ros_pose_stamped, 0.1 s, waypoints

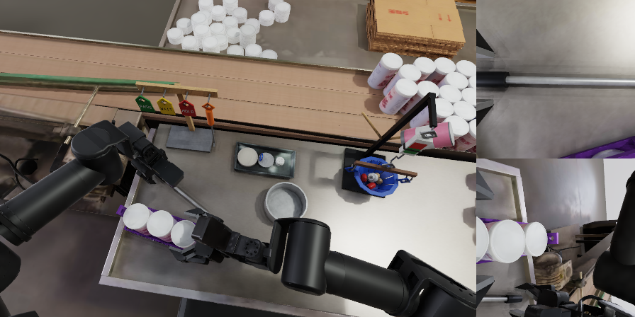R 246 188 146, 16 89 -44, 98 -18 -1, 78. L 426 326 24, 1 0 -100, -87 49 -1, 45. Camera 156 37 785, 42 6 -90, 14 -99 0
right_pose: {position: {x: 0.2460, y: 0.1883, z: 0.1462}, orientation: {x: -0.654, y: -0.539, z: -0.405, w: 0.343}}
right_gripper: {position: 0.0778}
left_pose: {position: {x: 0.4265, y: 0.3255, z: 0.0245}, orientation: {x: -0.503, y: 0.864, z: -0.002, w: 0.006}}
left_gripper: {position: 0.0447}

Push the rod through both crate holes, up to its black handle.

right_pose: {position: {x: 0.2443, y: 0.1653, z: 0.1536}, orientation: {x: -0.649, y: -0.542, z: -0.411, w: 0.341}}
right_gripper: {position: 0.0779}
left_pose: {position: {x: 0.4251, y: 0.3246, z: 0.0126}, orientation: {x: -0.502, y: 0.865, z: 0.002, w: -0.001}}
left_gripper: {position: 0.0000}
